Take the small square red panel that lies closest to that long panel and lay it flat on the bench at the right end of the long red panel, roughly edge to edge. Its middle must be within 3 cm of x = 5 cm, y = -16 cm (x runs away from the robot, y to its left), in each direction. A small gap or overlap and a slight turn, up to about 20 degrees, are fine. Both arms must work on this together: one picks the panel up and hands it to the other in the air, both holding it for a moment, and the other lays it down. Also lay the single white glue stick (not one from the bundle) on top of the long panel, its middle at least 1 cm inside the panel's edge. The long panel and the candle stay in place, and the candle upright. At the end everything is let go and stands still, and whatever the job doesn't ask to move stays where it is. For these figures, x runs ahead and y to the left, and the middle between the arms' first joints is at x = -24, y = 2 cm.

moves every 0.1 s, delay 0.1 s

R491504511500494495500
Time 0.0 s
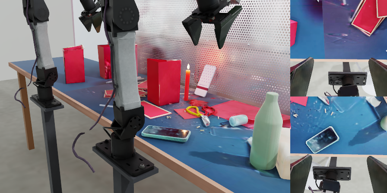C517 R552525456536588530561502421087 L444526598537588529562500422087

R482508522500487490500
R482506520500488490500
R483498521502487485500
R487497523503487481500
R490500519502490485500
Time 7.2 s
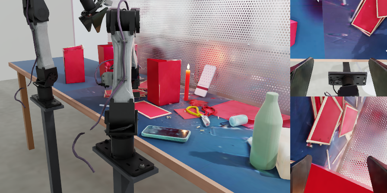C517 R492583555487543589494410543087 L444526598537588529562500422087

R497513503
R497506504
R497502505503501500500
R497504505
R497507504
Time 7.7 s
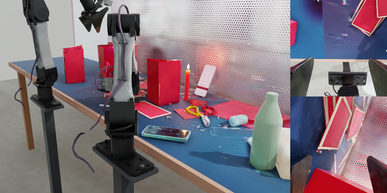C517 R492589556487544589494410544087 L444526598537588529562500422087

R498506503
R497508503
R497510501
R497510499
R497510497
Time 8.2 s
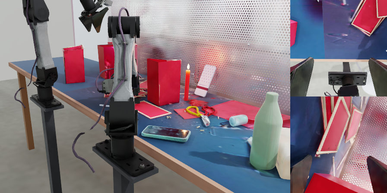C517 R492589558487541590494409540087 L444526598537588529562500422087

R497510496497501500500
R497510496496501500500
R497510496496501500500
R497511496496501500500
R497510496496501500500
R497510496496501500500
R497510496497500501500
R498510496497500501500
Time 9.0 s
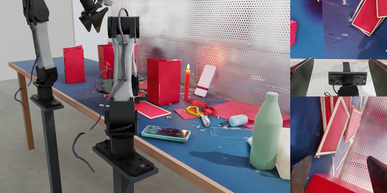C517 R492589559488540591494409540087 L444526598537588529562500422087

R499510496497500501500
R499510496497500501500
R499510496497500501500
R499509496497500501500
R500509496496500501500
R500509496496500501500
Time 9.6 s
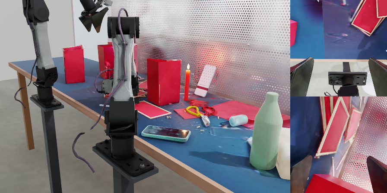C517 R491589559488540591494408540087 L444526598537588529562500422087

R499508501496500501500
R498506507496500501500
R498504511
R498502512
R499503509
R499503507
R500503504
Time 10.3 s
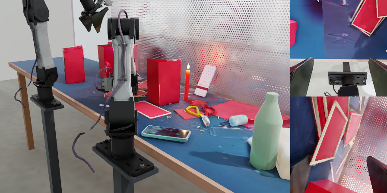C517 R490590563488541590495409541086 L444526598537588529562500422087

R501503501
R501499498499499499482
R501495497501499499482
R501488497503499499469
R501479498506499499480
